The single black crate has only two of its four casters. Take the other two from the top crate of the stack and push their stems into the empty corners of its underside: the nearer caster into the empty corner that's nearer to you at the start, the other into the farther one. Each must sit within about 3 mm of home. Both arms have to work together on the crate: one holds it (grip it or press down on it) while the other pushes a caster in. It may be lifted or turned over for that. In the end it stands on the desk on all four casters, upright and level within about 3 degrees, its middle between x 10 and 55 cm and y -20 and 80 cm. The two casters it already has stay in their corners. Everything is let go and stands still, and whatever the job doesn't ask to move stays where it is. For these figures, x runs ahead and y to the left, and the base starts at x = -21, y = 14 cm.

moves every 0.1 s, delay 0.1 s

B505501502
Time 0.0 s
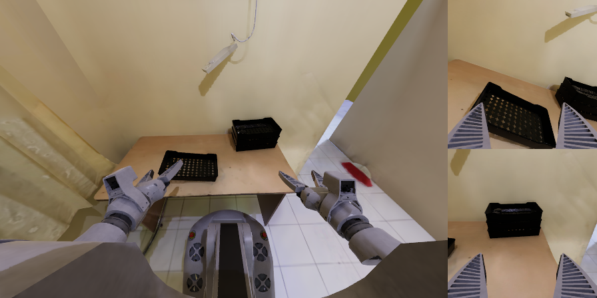C542 R571606334500537593600499501119e551558171 L442598336498534594594468514119e457560170 E500542

B510503503
B514505503
B518506504
B519508505
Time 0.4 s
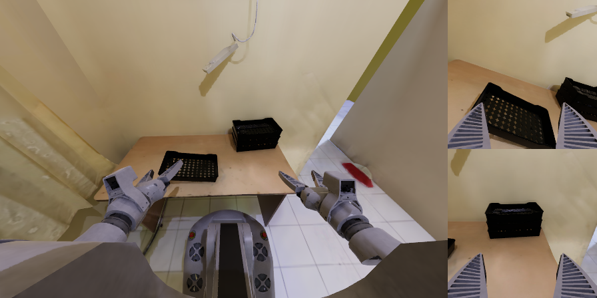C542 R571606334500537593600499501119e551558171 L441598336498534594594468514119e457560171 E500542

B520508505
B520508505
B521508505
B521508505
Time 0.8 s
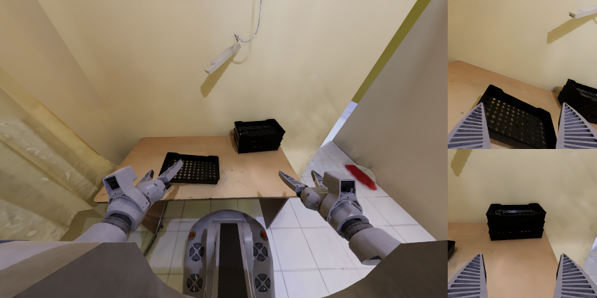C542 R568605335501537593600499500119e547557172 L439597338499534594594468513119e453558172 E500542

B521509505
B521509505
B520509505
B520509505
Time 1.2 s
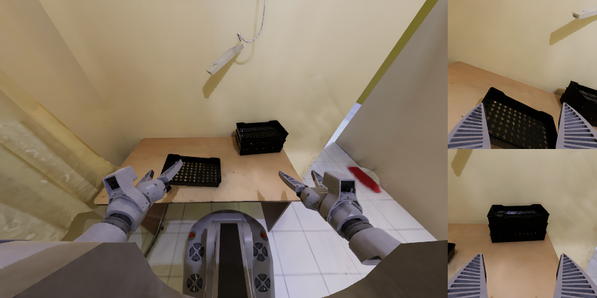C542 R571608335499537593600499501119e552560171 L442600336498534594594468514119e458562171 E500542

B520508505
B520508505
B521508505
B521509504
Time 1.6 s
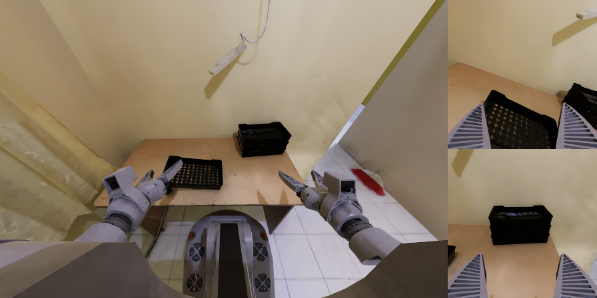C541 R568608339499537593600499502119e550560176 L439600339497534594593468515119e456561174 E500542

B521509505
B521509505
B520509505
B520508505
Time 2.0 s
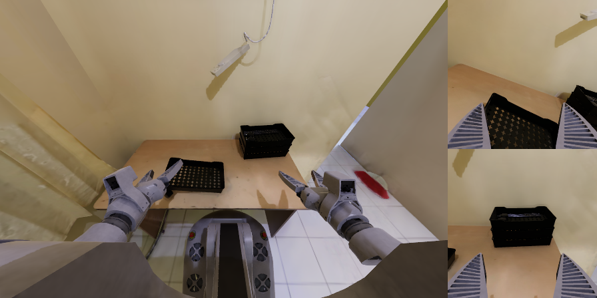C542 R571606336500537593600499500119e551558173 L441598338498534594594468513119e457559173 E500542

B520508505
B520508505
B521508505
B521509505
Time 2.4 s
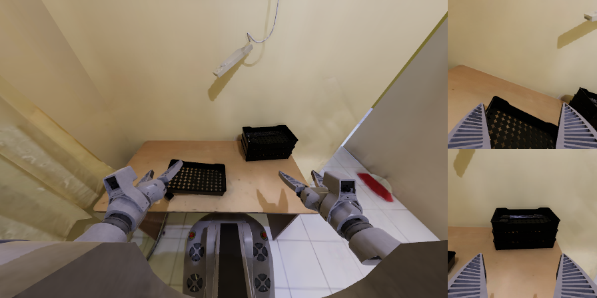C542 R570606336499537593600499501119e552558172 L441598336497534594594468514119e458559171 E500542

B521509505
B521509505
B520509505
B520508505
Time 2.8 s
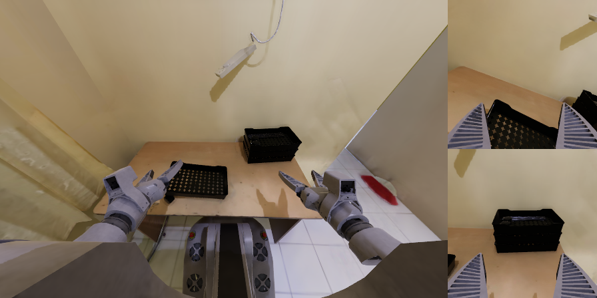C542 R570607330499537593600499501119e550559167 L440599331498534594594468514119e456560166 E500542

B520508504
B520508504
B521508505
B521508505
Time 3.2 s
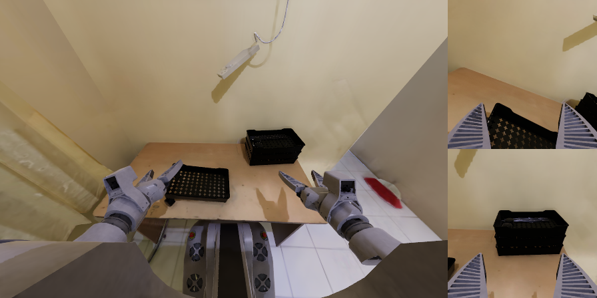C542 R572606332501537593600499500119e551558169 L443598335499534594594468513119e457560169 E500542

B521509505
B521509505
B516507503
B511505502
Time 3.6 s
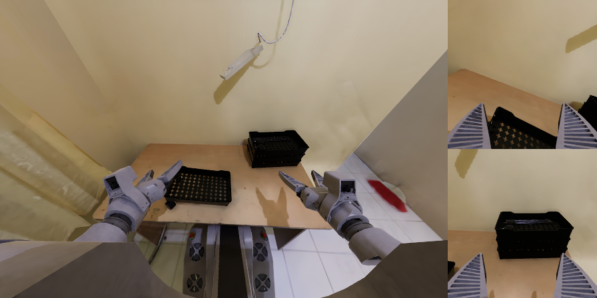C541 R571604336499537593600499501119e552556173 L441596337497534594594468514119e458557172 E500542

B507503501
hold
hold
hold
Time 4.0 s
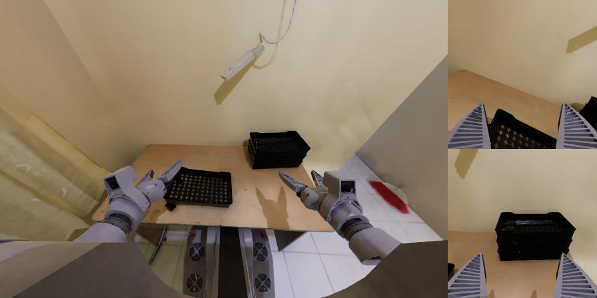C542 R570606335500537593600499500119e550560172 L440599337498534594594468513119e454560172 E500542

hold
R499502508497499499500 L504503499499505503500
R497503515494497499500 L507507497497510506500
R496502527492495498491 L515512496495517510494e448504502
R493502536489493497491 L520513495495523513494e434504506
R492499542489493497489 L524515494494526514491
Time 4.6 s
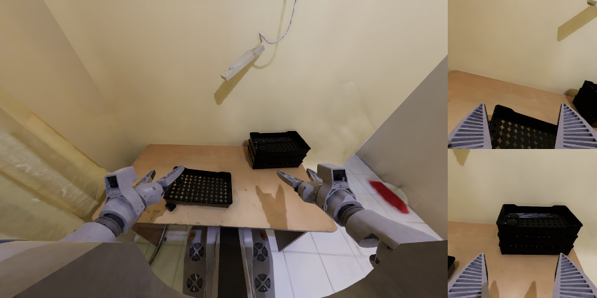C542 R568610340497547588600498505111e556575183 L443602335510538592598479498114e443561172 E500542

R493499545493492497493e560563607 L523517494493525514495
R497495533496494497500e575531580 L514510498496515508500
R504496518494498496500e580509562 L506503501499505503500
R502500523490497495494e592497586 L508508497497510506495e469497513
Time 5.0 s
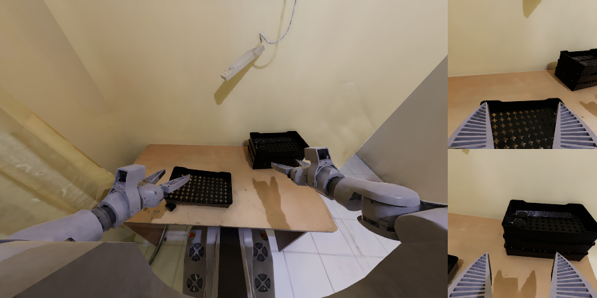C542 R564611351490554583599498513102e572595212 L450606334527547584596492473107e422562178 E500542

R502503533485494494494e601483609 L514515493495520512495e445495527
R504503543482492492490e621454620 L519517493494525515492
R509502551479491491493e626428629 L519517493493525515495
R517501556477492490491e615410632 L516517494494525516492
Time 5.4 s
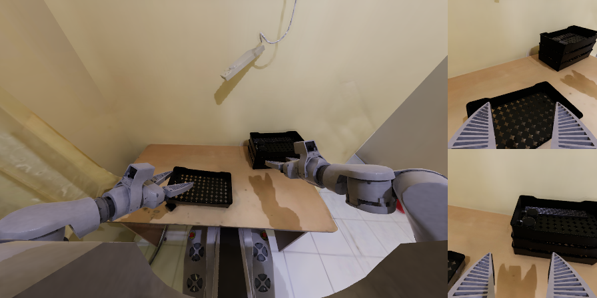C542 R556614357483561578598500521090e592593230 L457611331540557571586504449098e405560189 E500542

R531501559476495487494e592401629 L516516495494525516495
R544497562479499486491e560406618 L514516495494524516492
R548489565483501487494e527423603 L514515495495524516495
R538484565486500490492e501442591 L514515495495525516492e466462576
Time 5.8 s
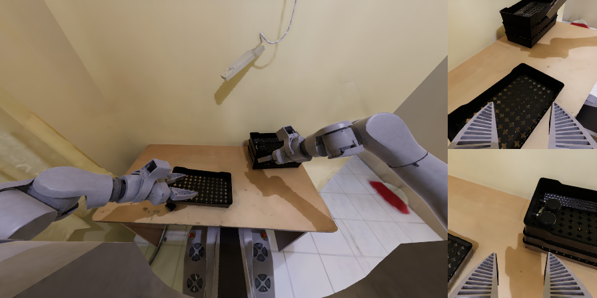C542 R552621367479579557594500535077e614574265 L465618327548572550561514422087e385554213 E500542

R524483562488497492494e482455585 L513515495494525516495e474456581
R512482559489495494491e477451579 L511515496495524517492
R500482554490494496494e479439569 L509513500496524517495
R499479549493495497493e482438555 L507515507498521515493
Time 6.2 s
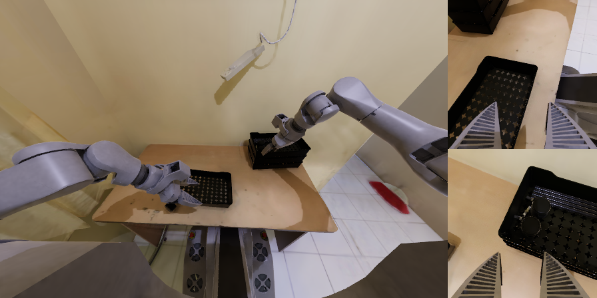C542 R558625382484591538592500540065e611557292 L474627320546585524527512404076e377540243 E500542

R500476545496496498500e480443544 L505514517501519514495
R499477536498497498500 L509518520502516511486e513533562
R497484526498498499500 L514521521502514510489e516542557
R497492514498498499500 L518519520503510506489e517537546
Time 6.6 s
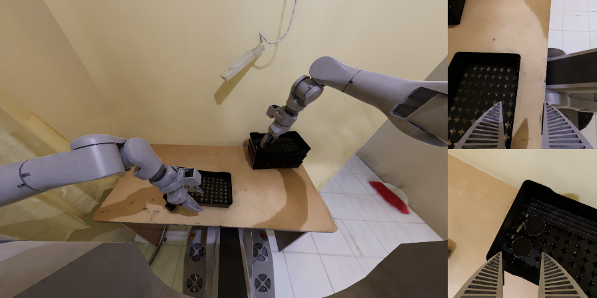C542 R558622395485595529589501545059e604540308 L476637317538592511507509401061e379537263 E500542

R498493510499499499500 L517516521504506503495e515527533
R500496505e498484505 L511507517503501501495
R501497502e503484501 L504505509
R499490507 L501502506
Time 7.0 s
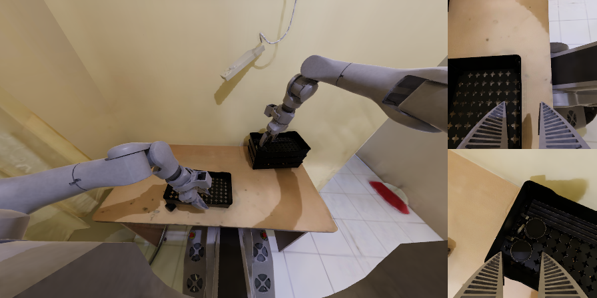C542 R558623397486596525589501546059e600535311 L482644321535593510499512401051e383547274 E500542

R500493504 L499501505
R501497501 L498500504
R501498501 L497500503
L497500503
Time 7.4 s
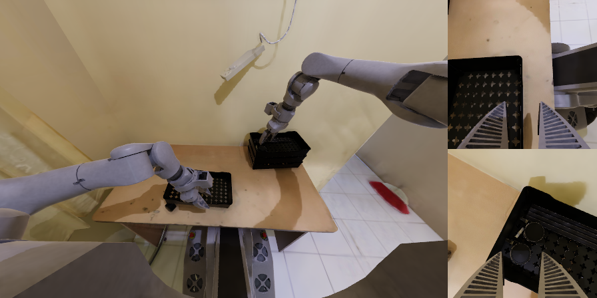C542 R557621398485595527589501546059e601533311 L482644322535593511499512401051e384548275 E500542

L497500503
L498500503
L498500502
hold
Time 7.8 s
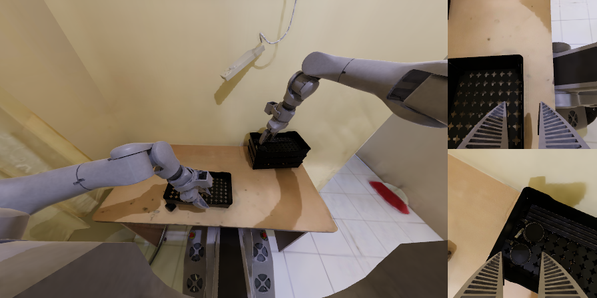C542 R557621398485595527589501546059e601533312 L482644322535593511500512401051e384548275 E500542

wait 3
R500508498498500499500 L504510501500501500489
R499516495496501498500 L508520501500501501489
R497520496496500499500 L513526502501501500480
R497521496e498498502 L514525505501500499485
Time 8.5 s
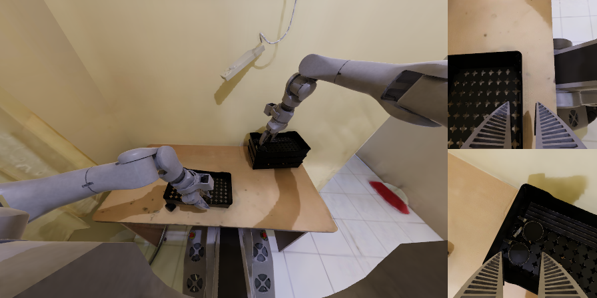C542 R558624398487596525589501545059e599533312 L483650323534594511499512401034e385551276 E500542

R498519499e501496500 L512525502500500499494
R495506506 L511520501
R495504504 L509514500
R497509501 L506506499
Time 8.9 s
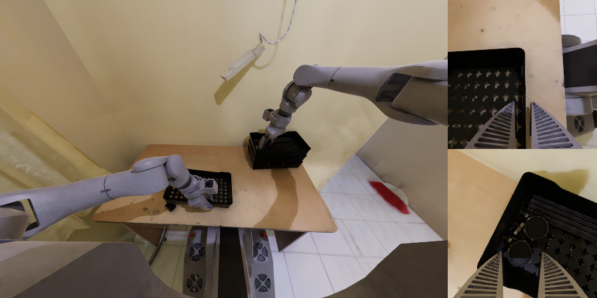C542 R558630397487596523589501546059e598533313 L486659324534593512500513401023e389557278 E500542

R498512501e500497500 L504502499
R498513500e500495501 L503500499
R494503505 L503500499
R495503503 L503500499
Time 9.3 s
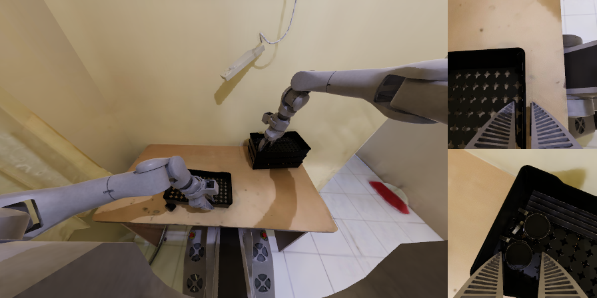C542 R558635397487597522589501546059e598532313 L486660324534593512500513401023e389558278 E500542

R497505501 L503500499
R497507500 L502500499
R498509499
R498508499e501495500
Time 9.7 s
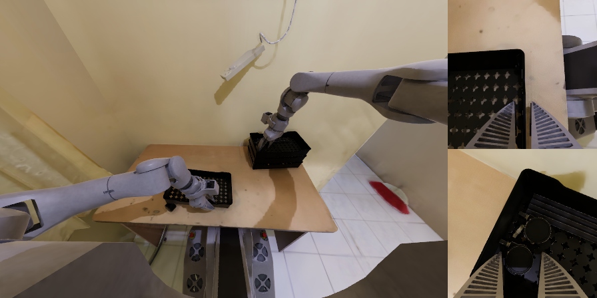C542 R557635398487596523589501546059e598532313 L487660324534593512500513401023e389558278 E500542

R499506499500500500465e501494500 L501500499500501500477
R495495505502500501465 L501500499500501500477
R496498501501500500479 L500500500500500500494
R497500500500500500479 L500500499499500500494
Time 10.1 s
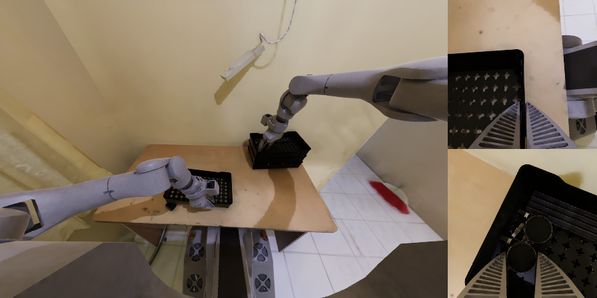C542 R557638398487596523589501545046e598531313 L487660324534593512499513401006e389558278 E500542

R497499500500500501479 L500500499499500500494
hold
hold
hold
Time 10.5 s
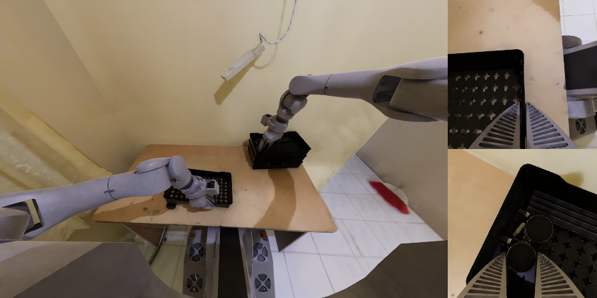C542 R557638398487596523589501545046e598531313 L487660324534593512499513401006e389558278 E500542

hold
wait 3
R501489499 L500493500500500496495
R502477499 L500485501500500492495
R505461497 L500477504500501488495
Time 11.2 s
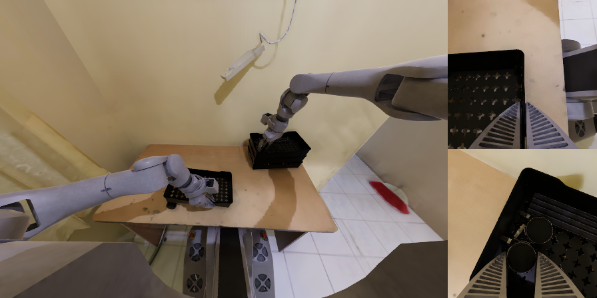C542 R557633398486596524589502545046e599529313 L488656325540591511500512401006e386554275 E500542

R506450495499500500490 L501470506500502484495
R499456488498499504490 L499470511501502483495
R491466482497499508490 L499472512500502483495
R481485470494499513490e519488487 L499472515500502482495e494492482
